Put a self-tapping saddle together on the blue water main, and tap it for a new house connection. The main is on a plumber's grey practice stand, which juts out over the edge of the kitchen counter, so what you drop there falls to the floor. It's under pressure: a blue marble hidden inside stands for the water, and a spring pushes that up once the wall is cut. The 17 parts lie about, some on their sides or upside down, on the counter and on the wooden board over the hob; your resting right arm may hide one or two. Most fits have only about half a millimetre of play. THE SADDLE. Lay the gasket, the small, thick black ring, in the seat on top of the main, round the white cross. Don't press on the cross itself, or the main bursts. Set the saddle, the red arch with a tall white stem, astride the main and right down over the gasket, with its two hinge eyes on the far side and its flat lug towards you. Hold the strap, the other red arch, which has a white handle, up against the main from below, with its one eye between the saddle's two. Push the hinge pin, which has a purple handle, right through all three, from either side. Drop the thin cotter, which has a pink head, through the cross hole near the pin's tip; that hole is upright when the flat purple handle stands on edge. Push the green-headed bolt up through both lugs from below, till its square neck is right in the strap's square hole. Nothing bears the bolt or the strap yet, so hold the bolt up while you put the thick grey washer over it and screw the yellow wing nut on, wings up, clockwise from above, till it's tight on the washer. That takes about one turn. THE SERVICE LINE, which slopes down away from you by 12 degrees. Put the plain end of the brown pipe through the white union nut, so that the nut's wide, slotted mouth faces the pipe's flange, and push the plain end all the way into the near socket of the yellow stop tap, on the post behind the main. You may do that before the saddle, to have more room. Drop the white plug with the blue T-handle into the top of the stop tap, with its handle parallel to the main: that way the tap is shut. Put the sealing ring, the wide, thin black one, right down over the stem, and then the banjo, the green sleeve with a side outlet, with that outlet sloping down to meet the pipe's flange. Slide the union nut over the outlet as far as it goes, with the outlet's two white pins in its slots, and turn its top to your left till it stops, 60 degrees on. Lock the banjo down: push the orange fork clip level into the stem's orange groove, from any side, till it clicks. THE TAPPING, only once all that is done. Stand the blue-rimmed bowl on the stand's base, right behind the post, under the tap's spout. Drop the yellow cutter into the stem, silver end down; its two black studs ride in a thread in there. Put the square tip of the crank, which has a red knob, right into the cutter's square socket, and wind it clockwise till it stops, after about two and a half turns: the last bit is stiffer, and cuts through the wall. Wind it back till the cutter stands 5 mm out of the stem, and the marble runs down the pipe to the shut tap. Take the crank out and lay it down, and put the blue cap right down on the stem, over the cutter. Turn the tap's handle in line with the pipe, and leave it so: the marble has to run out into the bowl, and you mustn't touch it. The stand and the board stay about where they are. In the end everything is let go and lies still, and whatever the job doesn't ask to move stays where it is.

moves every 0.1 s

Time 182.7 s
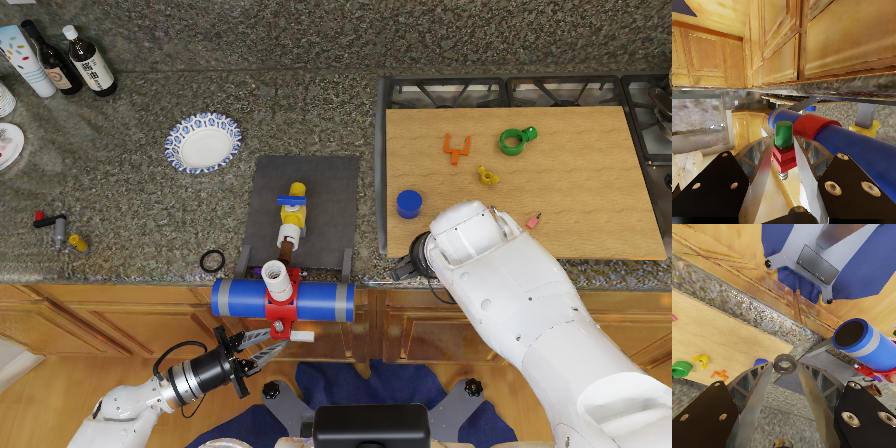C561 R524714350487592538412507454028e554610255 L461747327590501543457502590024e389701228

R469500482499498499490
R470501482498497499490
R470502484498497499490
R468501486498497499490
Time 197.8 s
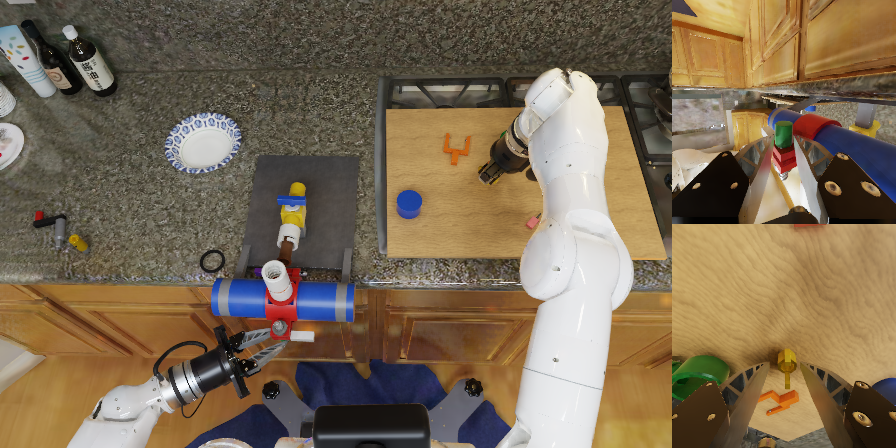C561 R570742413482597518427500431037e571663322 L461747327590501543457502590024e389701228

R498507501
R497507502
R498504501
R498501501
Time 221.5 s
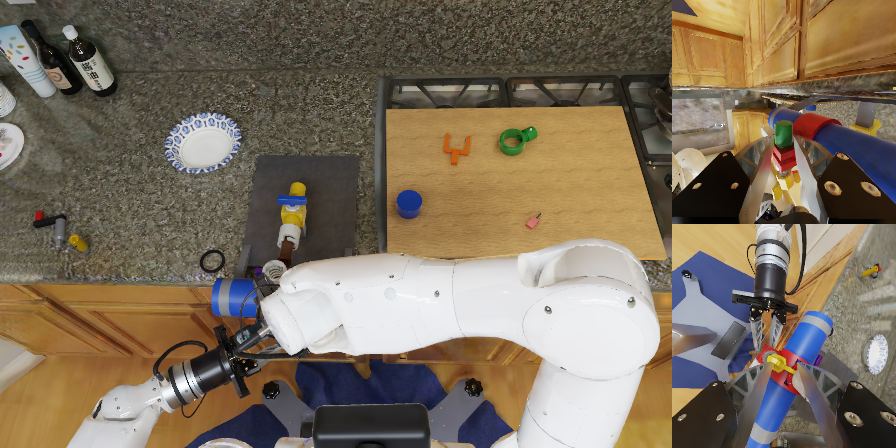C561 R459719325466591526443458571030e556622294 L462746327590500543457501590024e389701228

R506501503518452484500 L499502501
R505502503517456485500 L499502501
R503501504516458486500 L499502501
R503500503516458487500 L499502501
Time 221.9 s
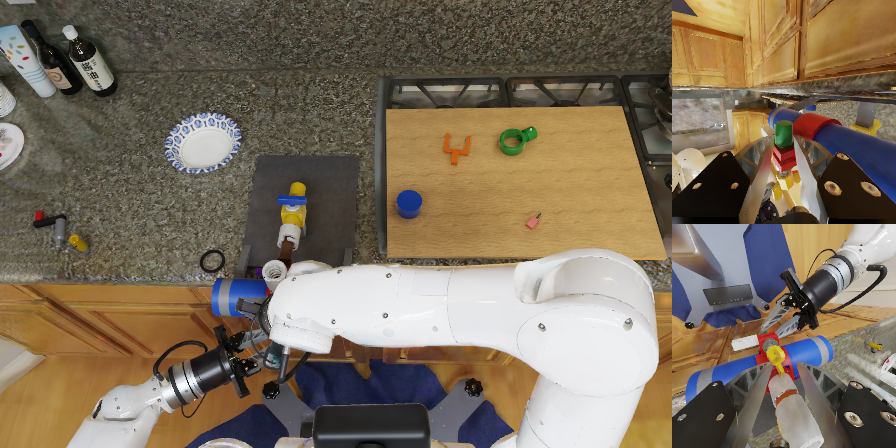C561 R460719325468591526407465507030e554619291 L462746327590500543457501590024e389701228

R502499504516458487500 L499502501
R501499503516458487500 L499502501
R500499503516458488500 L499502501
R500499503515458488500 L499502501
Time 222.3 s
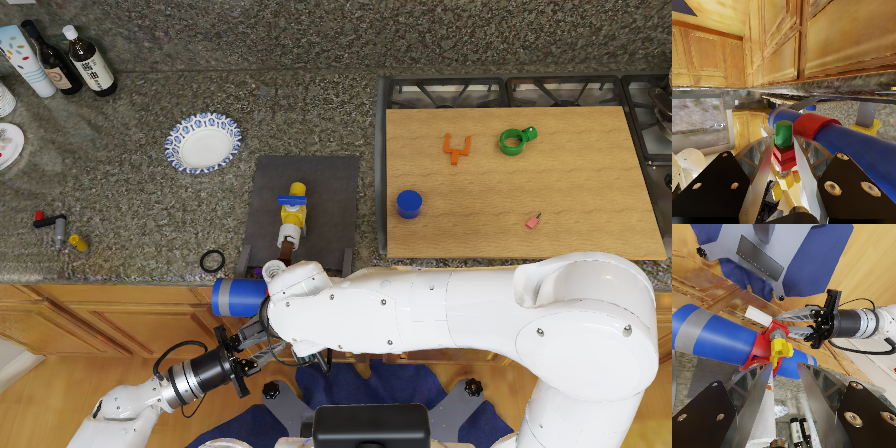C561 R460719326468591527419489442030e554619290 L462746327590500543457501590024e389701228

R501500501515457487500 L499502501
R499499501515457488500 L499502501
R498498500514457489500 L499502501
R498499499514457488500 L499502501
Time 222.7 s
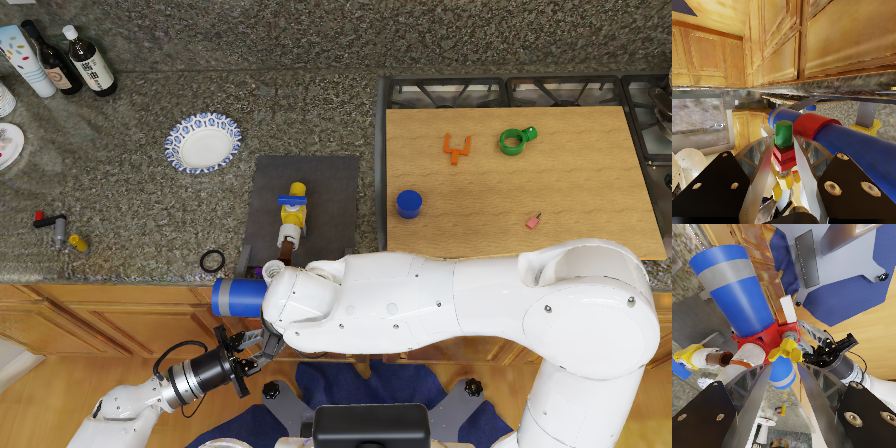C561 R461720326469591527471518406030e557623296 L462746327590500543457501590024e389701228

R497498499514457488500 L499502501
R496498498514457488500 L499502501
R497498499515455488500e501500500 L499502501
R499499500517451486500e495483481 L499502501
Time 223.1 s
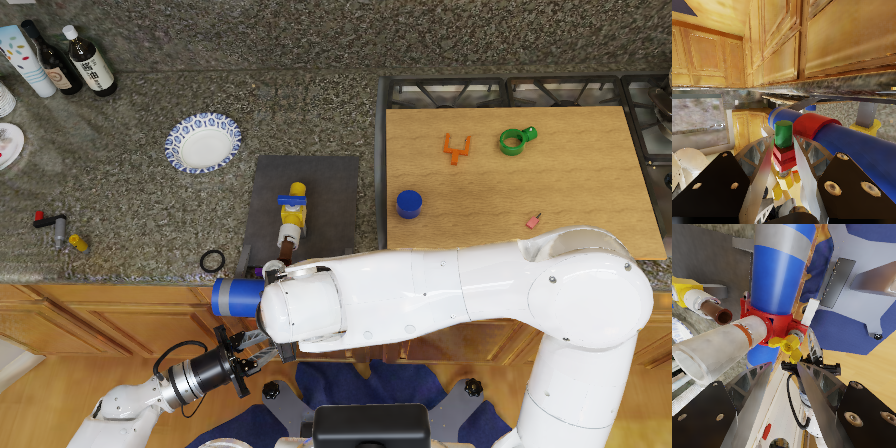C561 R458719325465590526528536411030e559628302 L462746327590500543457501590024e389701228

R506500503520447483500e491477473 L499502500
R510503503520447481500e490479474 L499502500
R511503503520450481500 L499502501
R507507504511474489500 L499502501
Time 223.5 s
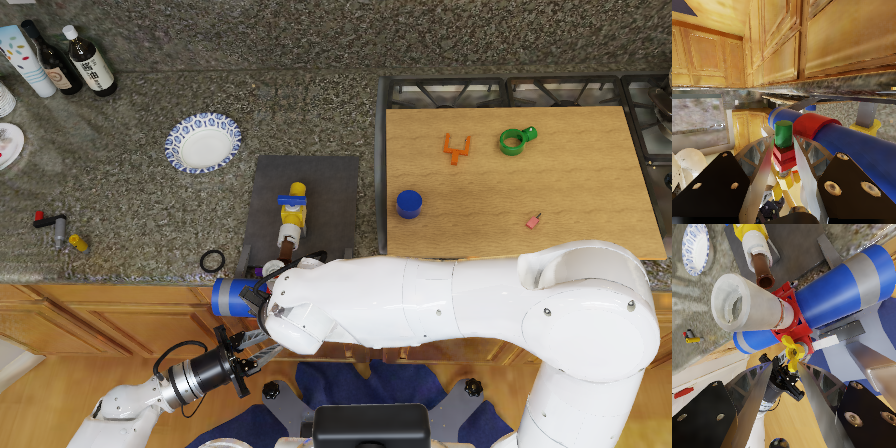C561 R459719326467591526582542461030e556622294 L462746327590500543457501590024e389701228

R504511502503495497500 L499502500
R502514500 L499502500
R502514499 L499502501
R502514500 L499502501
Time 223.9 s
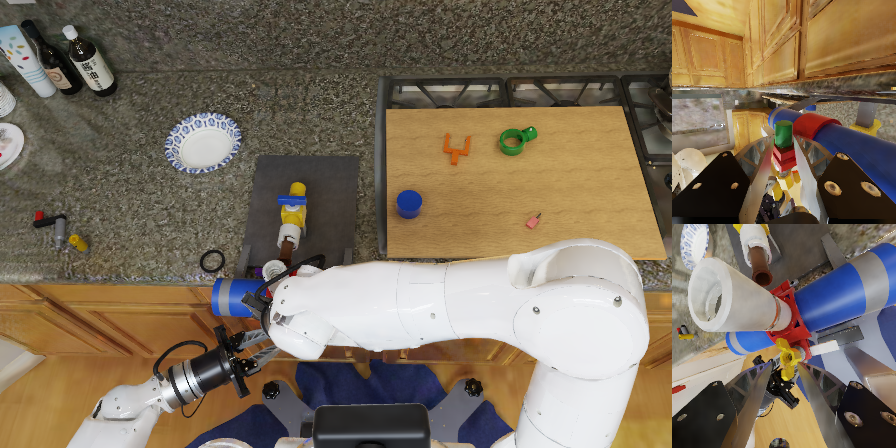C561 R460724326467590527584541464030e555622295 L462746327590500543457501590024e389701228

R502514500 L499502500
R502509500493518505500e497501502 L499502500
R502504500487536510500e501504505 L499502501
R502501501485542512500 L499502501
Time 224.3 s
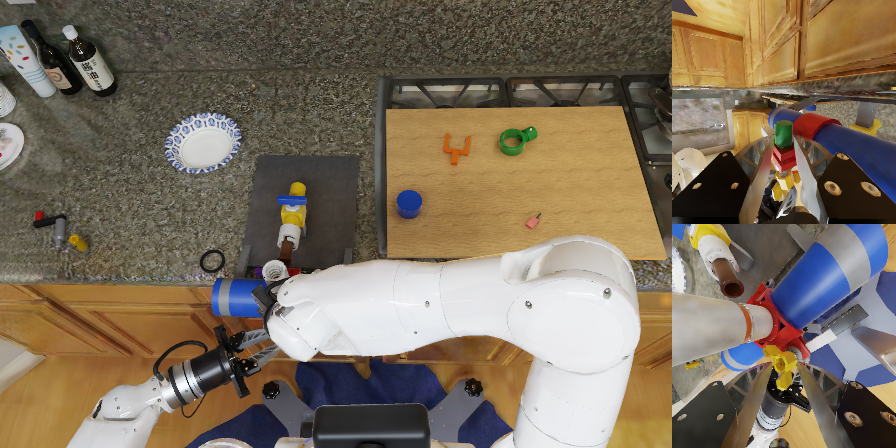C561 R460727326468591527562542433030e554623297 L462746327590500543457501590024e389701228

R499500499485541513500 L499502500
R499500499484541513500e503504505 L499502500
R499500498484541513500e497494492 L499502501
R501499503486543512500 L499502501
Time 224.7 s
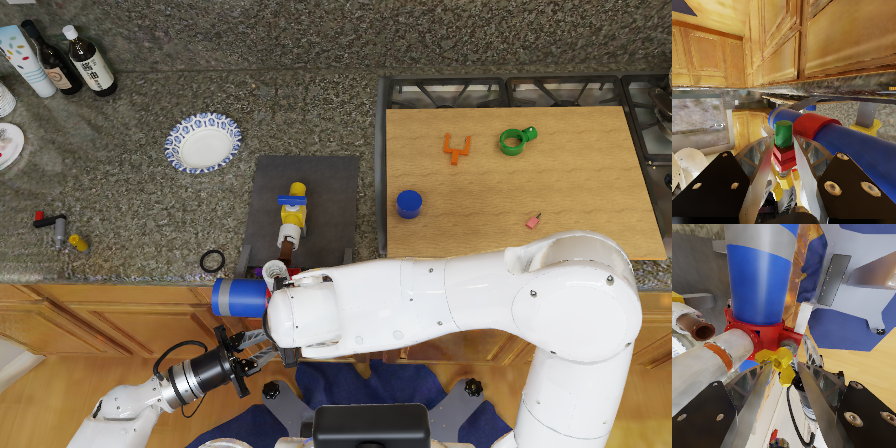C561 R460727325467591526506529405030e555625299 L462746327590500543457501590024e389701228

R502500503485545512500 L499502500
R503500503484546512500 L499502500
R503500503484546512500 L499502501
R504502502485545512500 L499502501
